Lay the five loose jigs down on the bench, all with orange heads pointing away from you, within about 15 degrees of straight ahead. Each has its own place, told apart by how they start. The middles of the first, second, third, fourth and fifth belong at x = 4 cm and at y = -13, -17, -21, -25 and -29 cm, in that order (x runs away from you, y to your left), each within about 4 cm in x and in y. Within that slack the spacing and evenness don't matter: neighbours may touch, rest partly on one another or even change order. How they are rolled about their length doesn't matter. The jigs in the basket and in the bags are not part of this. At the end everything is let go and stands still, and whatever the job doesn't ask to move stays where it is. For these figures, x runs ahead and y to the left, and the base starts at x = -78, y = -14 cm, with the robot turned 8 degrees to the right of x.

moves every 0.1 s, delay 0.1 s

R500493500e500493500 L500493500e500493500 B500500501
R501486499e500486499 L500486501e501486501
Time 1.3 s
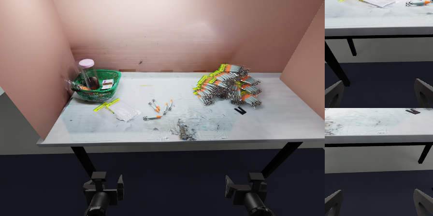C542 R577656320503537593600499497089e567642162 L448656321497539592600502502090e456641162 E500544

R501481499e500480499 L500479501e501480501
R501478499e500477500 L500477500e500478501
R501477500e500477500 L500477500e500477500
R501477500e500477500 L500477500e501477501
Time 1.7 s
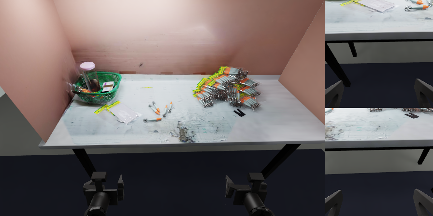C542 R576655320502537593600499499089e568641161 L448655319496539592600502503090e458641160 E500544

R501477500e500477500 L500477501e501477501
R501477500e500477500 L500477501e501477501
R501477500e500477500 L500476501e500477501
R501477500e500477500 L500477500e500477500
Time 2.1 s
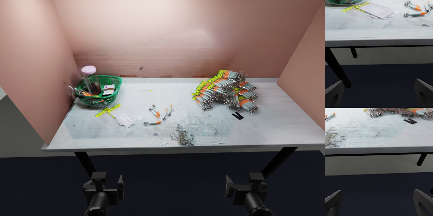C542 R580658321502537593600499498089e571645162 L452659320497539592600502503090e460644162 E500544

R501477499e500477499 L500477500e500477500
R500477500e500477500 L500477500e501477500
R500477500e500477500 L500476500e501477501
R500476500e500477500 L500476500e501477501
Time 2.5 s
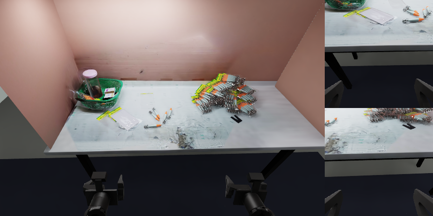C542 R579657325503537593600499498089e570643166 L451657325497539592600502502090e459643166 E500544

R500477500e500477500 L500477501e500477501
R500477500e500477500 L500477501e500477501
R500477500e500476500 L500477501e500477501
R500477500e500477500 L501477500e501477500
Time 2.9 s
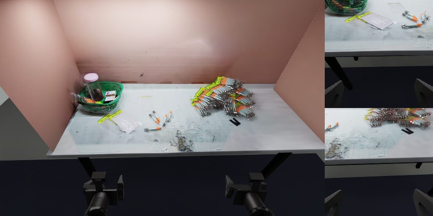C542 R581658324502537593600499498089e573644165 L453658323496539592600502503090e462644164 E500544

R500477500e500477500 L501477500e501477500
R500477500e500477500 L500477500e500477500
R500477500e500477500 L500476501e500477501
R500476500e500477500 L500476501e500477501
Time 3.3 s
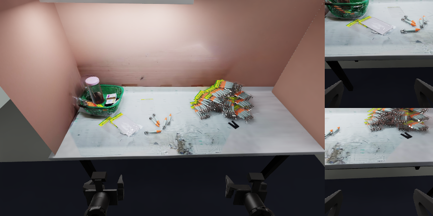C541 R581652326502537593600499499089e573639167 L453652325496539592600502503090e463638166 E500544

R500476500e500477500 L501476500e501477501
R500477500e500477500 L501477500e501477500
R500477500e500477500 L500477500e501477501
R500477500e500477500 L500477501e500477501
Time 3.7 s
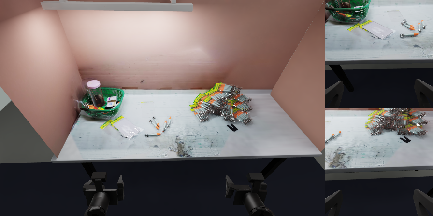C542 R579656324503537593600499497089e568643165 L450656324497539592600502502090e458642166 E500544

R500477500e500476500 L500477501e500477501
R500477500e500477500 L500477501e500477501
R500477500e500477500 L501477500e501477500
R499477500e500477500 L501477500e501477500
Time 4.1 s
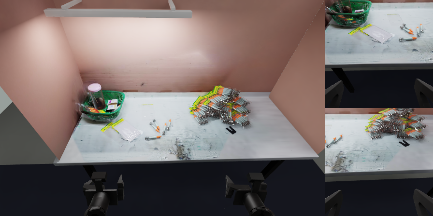C543 R579659321504537593600499496089e567645162 L450659322498539592600502501090e457645164 E500544

R500477500e500477500 L500477500e501477500
R500476500e500477500 L500477500e500477501
R500477500e500477500 L500477500e500477501
R500477500e500477500 L500476501e500477501
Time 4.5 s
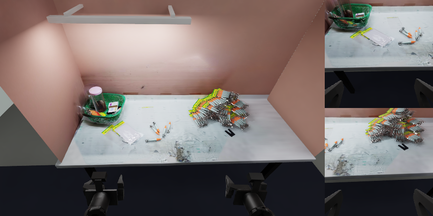C542 R579656324503537593600499497089e569643165 L451657324497539592600502502090e459642166 E500544

R500477500e500476500 L501476501e501477501
R500477500e500476500 L501476501e501477501
R500477499e500477499 L500477500e501477500
R500476500e500477500 L500477500e500477500
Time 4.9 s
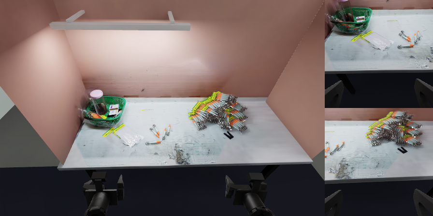C542 R577655326502537593600499499089e569642167 L448656324496539592600502504090e458641165 E500544

R500476500e500477500 L500477500e500477500
R500477500e500477500 L501477501e501477501
R500477500e500477500 L501477501e501477501
R500477500e500477500 L500477500e501477501
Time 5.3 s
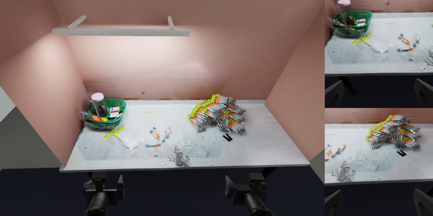C542 R577654326502537593600499498089e568641167 L449654325497539592600502503090e458640166 E500544

R501476500e500477500 L500476500e500477500
R500477500e500477500 L500476500e500477501
R500477500e500477500 L500477501e500477501
R500477500e500477500 L501477501e501477501
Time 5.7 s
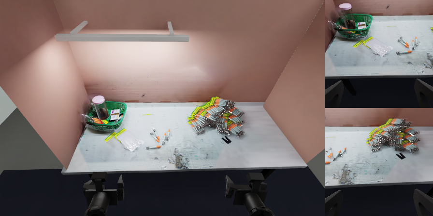C542 R582658324502537593600499498089e572645165 L453658323497539592600502503090e462644165 E500544

R500477500e500477500 L500477500e501477501
R500480500e500480500 L500480500e501480500
R500487500e500487500 L500487500e500487501
R500493500e500493500 L500493501e500494501
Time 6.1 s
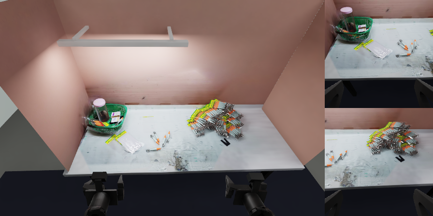C542 R578657325503537593600499497089e568644166 L450657326497539592600502502090e458644167 E500544

R500497500e500497500 L500497501e500497501
R500498500e500498500 L501497501e501498501
R500498500e500498500 L501498500e501498500
R500498500 L501498500
hold
L500498500
R501498500
R500498500
hold
hold
R500498500
hold
R500498500
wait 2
R500498500
B505501500
B510503500
B514504500
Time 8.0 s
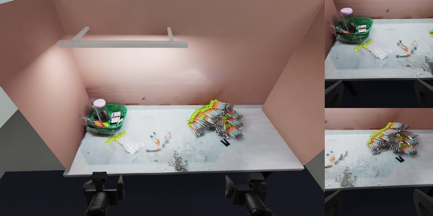C543 R576660320503537593600499497089e566647162 L448660320497539592600502502090e455646162 E500544

B518506500
B519507500
B519507500
B519507500
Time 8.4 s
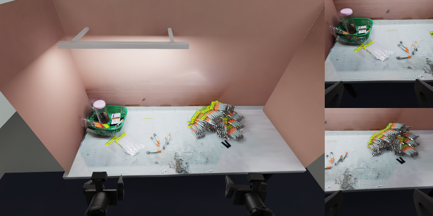C542 R579659325502537593600499498089e570646166 L450659324496539592600502503090e460645165 E500544

B519507500
B519507500
B519507500
B520507500
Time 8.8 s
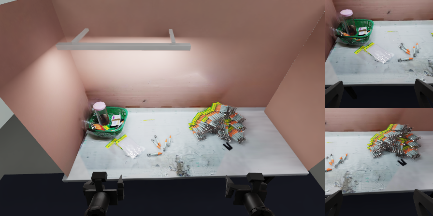C542 R580658327503537593600499497089e570645168 L452658327497539592600502502090e460644168 E500544

L500498500 B520507500
B520507500
B519507500
B519507500
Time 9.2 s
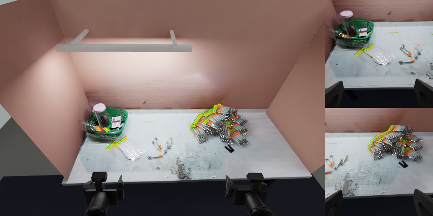C542 R577659324502537593600499498089e567646165 L448659324497539592600502503090e457645165 E500544

B519507500
B519507500
B519507500
R500498500 B519507500
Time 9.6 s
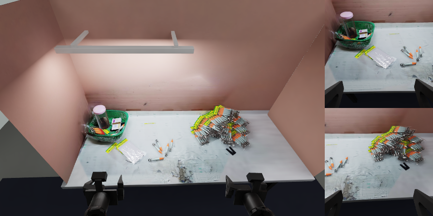C542 R575657324501537593600499499089e568644165 L447657322496539592600502504090e458643163 E500544

B519507500
L500498501 B519506500
B520506500
B520507500
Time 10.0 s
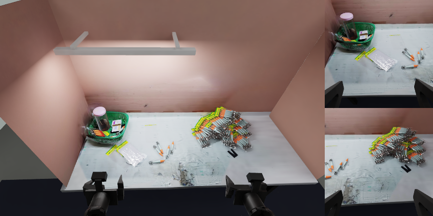C542 R577661325503537593600499497089e567647167 L449661325497539592600502502090e457647167 E500544

B520507500
B519507500
B519507500
B519507500
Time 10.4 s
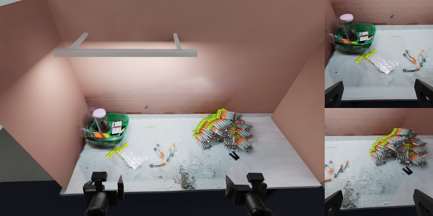C542 R577657324502537593600499498089e568644166 L449657324497539592600502503090e458643165 E500544

B519507500
B519507500
B519507500
B519507500
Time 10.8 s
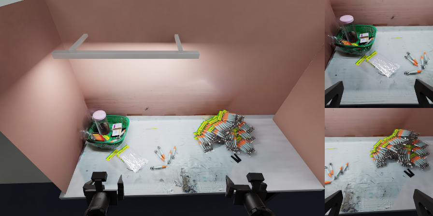C543 R578660323503537593600499498089e568646164 L450660323497539592600502503090e458646164 E500544

B519507500
B520507500
B520507500
B520507500
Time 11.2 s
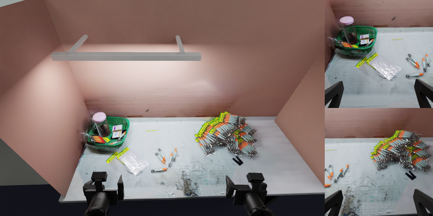C542 R577658324502537593600499499089e569645165 L448659323496539592600502504090e458645164 E500544

B519507500
B519507500
B519507500
B519507500
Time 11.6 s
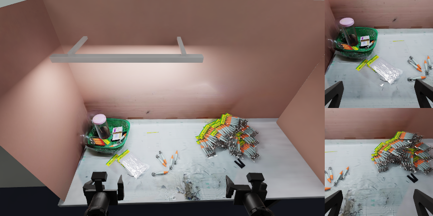C542 R580657323503537593600499497089e570644164 L452657322497539592600502502090e460643164 E500544

B519507500
B519507500
B519507500
B519507500
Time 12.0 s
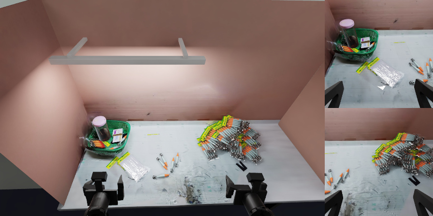C542 R577660323503537593600499498089e568647164 L449660323497539592600502502090e457646164 E500544

B520507500
B520506500
B520506500
B519507500
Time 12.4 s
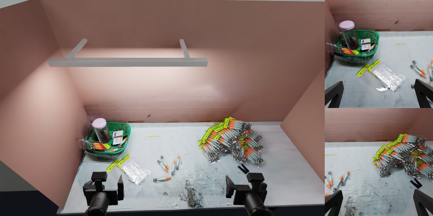C542 R578657325502537593600499498089e569644166 L450658324497539592600502503090e459644165 E500544

B519507500
B519507500
B519507500
B519507500
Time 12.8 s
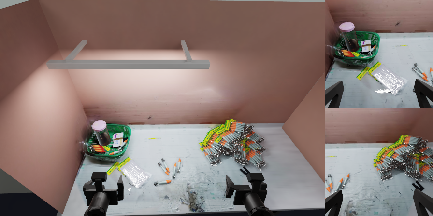C542 R576657323503537593600499497089e565644164 L448658324498539592600502502090e455644165 E500544

B519507500
B519507500
B519507500
B520507500
